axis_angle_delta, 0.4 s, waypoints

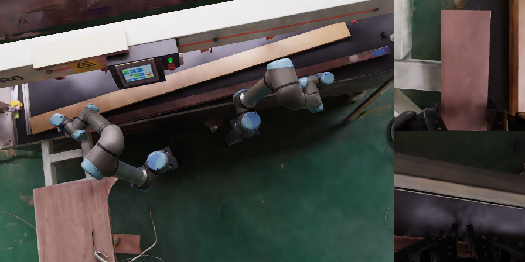R 150 -805 5, 31 -1 -95, 3 100 0, 14. L 406 721 19, -1 -1 -100, 99 -13 -1, 58. Camera -140 110 1701, 14 -6 -99, -38 -92 0

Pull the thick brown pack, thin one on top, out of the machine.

left position: -7.2 14.3 0.4; rotation: 0.15 -0.10 0.98 2.9; gripper: 1.8
